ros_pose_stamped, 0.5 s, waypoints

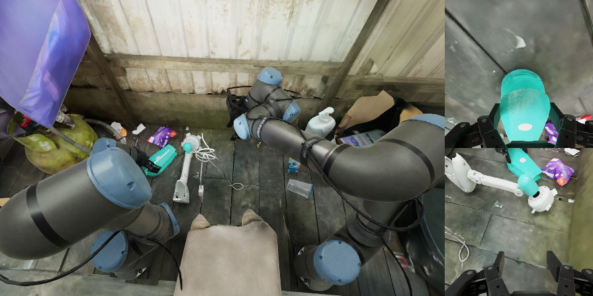R 492 -13 166, -13 44 -89, 97 25 -2, 67. L 386 334 46, 29 -22 -93, 61 79 0, 75. Camera -81 -9 983, 52 3 -86, 5 -100 -1
right_pose: {position: {x: 0.4919, y: -0.0126, z: 0.1658}, orientation: {x: -0.598, y: -0.766, z: -0.135, w: 0.192}}
right_gripper: {position: 0.0673}
left_pose: {position: {x: 0.3862, y: 0.3345, z: 0.0464}, orientation: {x: 0.317, y: 0.930, z: -0.060, w: 0.176}}
left_gripper: {position: 0.0753}

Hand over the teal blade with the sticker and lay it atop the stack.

right_pose: {position: {x: 0.4921, y: -0.0135, z: 0.1671}, orientation: {x: -0.598, y: -0.767, z: -0.135, w: 0.192}}
right_gripper: {position: 0.0666}
left_pose: {position: {x: 0.3850, y: 0.3342, z: 0.0407}, orientation: {x: 0.318, y: 0.929, z: -0.062, w: 0.177}}
left_gripper: {position: 0.0353}
